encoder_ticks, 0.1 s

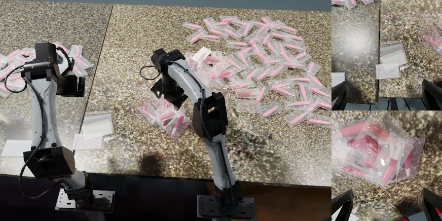R joints 32 127 125 -86 0 67, 372 -30 141, 3 3 -100, -58 -82 -4, 91. L joints 14 78 98 -84 5 11, 278 312 305, 46 1 -89, 2 -100 0, 98. Camera -357 -56 1102, 58 3 -81, 5 -100 0
2410,3498,3476,1073,2045,2812,91,2204,2935,3167,1096,2109,2174,98

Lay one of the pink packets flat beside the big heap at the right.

2413,3489,3406,1125,2038,2978,90,2204,2935,3167,1096,2109,2174,98
